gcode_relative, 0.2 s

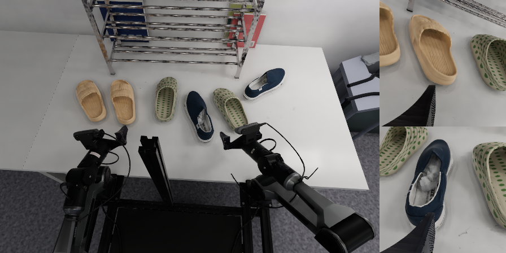R 198 -197 119, 76 39 -52, 40 -91 -11, 100. L 167 266 139, 91 -15 -38, 0 -93 36, 100. Camera -200 -24 892, 47 0 -88, 4 -100 2

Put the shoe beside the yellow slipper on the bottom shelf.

T1 G91 G1 X2.4 Y25.3 Z-5.5 A0.4 B0.7 C2.0 S99.8
